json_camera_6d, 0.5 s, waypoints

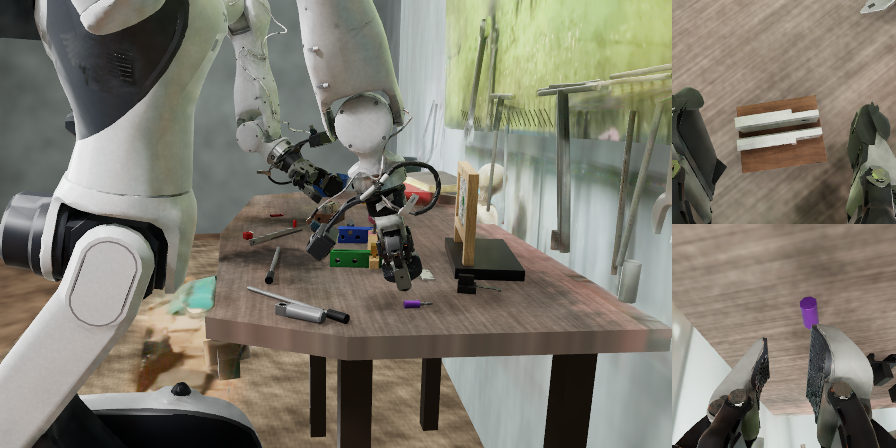R 101 86 861, 24 94 25, 7 -28 96, 24. L -17 -72 1419, 73 63 -26, -51 26 -82, 80. Camera 336, 0 -97 -24
{"right": {"position": [0.101, 0.086, 0.861], "rotation": [-0.969, 0.207, 0.134, 0.074, -0.277, 0.958], "gripper": 0.024}, "left": {"position": [-0.017, -0.072, 1.419], "rotation": [0.447, -0.734, -0.512, -0.514, 0.258, -0.818], "gripper": 0.080}}

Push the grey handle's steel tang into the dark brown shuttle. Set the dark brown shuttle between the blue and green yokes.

{"right": {"position": [0.076, 0.087, 0.789], "rotation": [-0.612, -0.091, 0.785, 0.769, -0.298, 0.565], "gripper": 0.024}, "left": {"position": [-0.015, -0.110, 1.409], "rotation": [0.275, -0.378, -0.884, -0.856, 0.322, -0.404], "gripper": 0.057}}
